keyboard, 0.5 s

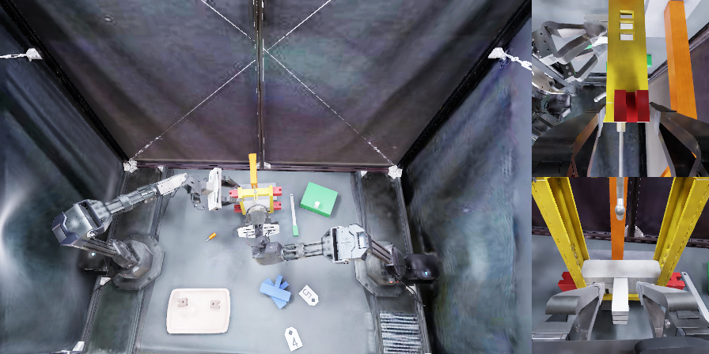R -31 1152 431, -6 43 90, 100 -3 8, 39. L -97 1039 461, 77 64 5, -6 0 100, 42. Camera 1236, 0 89 45, 100 0 0

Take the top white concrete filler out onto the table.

R> r2 e1 x39 L> x41
